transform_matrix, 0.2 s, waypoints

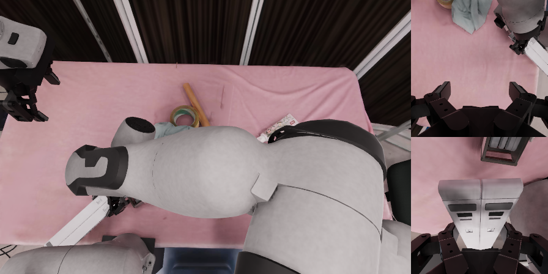R 151 312 112, -50 45 -74, -66 -75 -1, 58. L 347 366 388, -1 1 -100, -100 0 1, 85. Camera 98 7 859, 36 1 -93, 5 -100 1
right matrix: 0.560 -0.663 -0.496 0.151 -0.485 -0.748 0.452 0.312 -0.671 -0.012 -0.741 0.112; gripper: 0.058
left matrix: -0.004 -1.000 -0.006 0.347 -1.000 0.004 0.008 0.366 -0.008 0.006 -1.000 0.388; gripper: 0.085

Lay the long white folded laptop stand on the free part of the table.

right matrix: 0.546 -0.654 -0.524 0.146 -0.468 -0.757 0.457 0.309 -0.695 -0.004 -0.719 0.125; gripper: 0.018
left matrix: -0.005 -1.000 -0.007 0.347 -1.000 0.005 0.010 0.366 -0.010 0.007 -1.000 0.388
